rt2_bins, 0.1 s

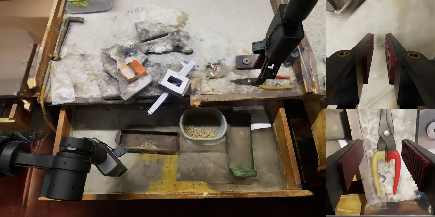R 656 -269 63, 6 0 -100, 100 -4 6, 47. L 397 154 -104, 13 1 -99, -67 -73 -9, 15. Camera 232 -34 656, 45 7 -89, 6 -100 -4

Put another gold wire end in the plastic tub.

0 128 128 128 128 128 128 111 127 128 128 129 128 128 232
